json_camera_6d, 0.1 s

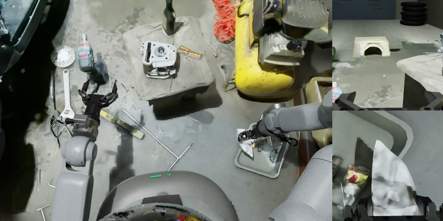R 362 132 1165, -14 33 93, -98 10 -18, 63. L -237 -115 947, 9 -82 56, 100 8 -5, 97. Camera 1252, 0 -31 -95
{"right": {"position": [0.362, 0.132, 1.165], "rotation": [0.154, 0.939, -0.308, -0.978, 0.101, -0.181], "gripper": 0.063}, "left": {"position": [-0.237, -0.115, 0.947], "rotation": [0.003, -0.565, -0.825, 0.996, 0.080, -0.051], "gripper": 0.097}}

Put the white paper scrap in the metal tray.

{"right": {"position": [0.389, 0.154, 1.159], "rotation": [0.305, 0.894, -0.327, -0.948, 0.251, -0.198], "gripper": 0.022}, "left": {"position": [-0.237, -0.115, 0.947], "rotation": [0.003, -0.565, -0.825, 0.996, 0.080, -0.051], "gripper": 0.097}}
